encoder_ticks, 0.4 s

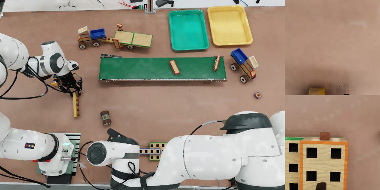R joints 99 41 -8 -89 6 129 117, -33 177 100, 1 -1 -100, -46 -89 0, 0. L joints -5 18 1 -144 -12 132 -5, 315 475 17, -48 -10 -87, 19 -98 1, 49. Camera -22 4 1024, 31 4 -95, 1 -100 -4
3172,2509,1955,1034,2118,3512,3376,0,1989,2248,2055,415,1910,3545,1995,49

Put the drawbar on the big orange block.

3171,2510,1956,1035,2118,3512,3376,0,1988,2247,2056,415,1911,3540,1993,49
